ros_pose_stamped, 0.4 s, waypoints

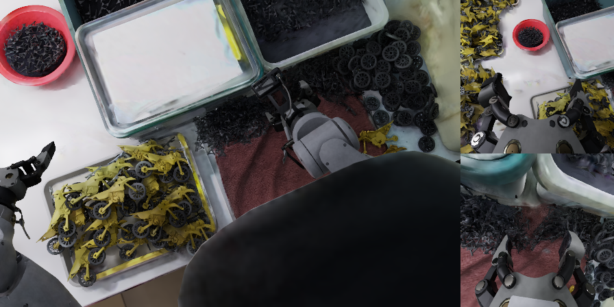R 387 -190 36, 61 -5 -79, 21 -95 22, 99. L 457 348 211, 80 -22 -56, -27 -96 -1, 121. Camera 194 29 944, 14 -6 -99, -37 -93 0
right_pose: {position: {x: 0.3874, y: -0.1899, z: 0.0360}, orientation: {x: 0.937, y: 0.138, z: 0.313, w: 0.073}}
right_gripper: {position: 0.0985}
left_pose: {position: {x: 0.4566, y: 0.3477, z: 0.2114}, orientation: {x: 0.875, y: -0.122, z: 0.465, w: 0.061}}
left_gripper: {position: 0.1206}

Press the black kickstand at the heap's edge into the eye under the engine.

right_pose: {position: {x: 0.3899, y: -0.1923, z: 0.0370}, orientation: {x: 0.936, y: 0.137, z: 0.316, w: 0.074}}
right_gripper: {position: 0.0998}
